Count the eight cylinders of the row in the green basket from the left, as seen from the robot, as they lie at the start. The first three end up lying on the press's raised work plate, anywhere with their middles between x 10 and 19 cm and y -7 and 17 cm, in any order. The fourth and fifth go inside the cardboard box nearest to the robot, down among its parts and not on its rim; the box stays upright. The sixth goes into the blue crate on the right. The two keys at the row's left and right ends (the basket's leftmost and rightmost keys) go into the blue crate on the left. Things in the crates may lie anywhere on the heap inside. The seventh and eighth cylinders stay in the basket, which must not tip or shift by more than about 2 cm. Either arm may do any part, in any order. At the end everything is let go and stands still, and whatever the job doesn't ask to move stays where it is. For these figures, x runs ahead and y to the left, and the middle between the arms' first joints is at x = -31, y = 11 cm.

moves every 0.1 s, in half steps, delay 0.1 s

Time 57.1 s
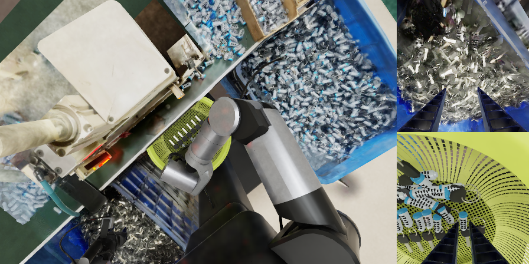C600 R485721197500600500418501442012e522618240 L407729098500600493600500496054e414599080

R500500497500500500489
R500498497499500502488
R498498496499500502488
hold
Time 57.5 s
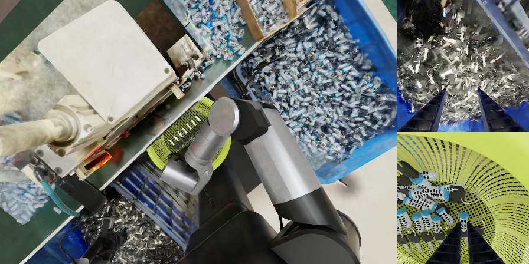C600 R485720197500600500419500442012e522617240 L407729098500600493600500496054e414599080

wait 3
R499472502
R499444502
R486414512
R480398520
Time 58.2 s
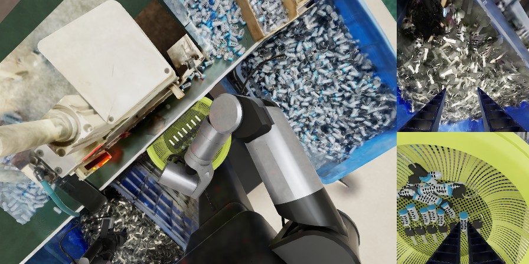C600 R486713197501600500418500442012e522614242 L407729098500600493600500496054e414599080

R471410528509490512490
R470428530517482521490e475430516
R469426537521480521490e475418516
R460414552523476523490
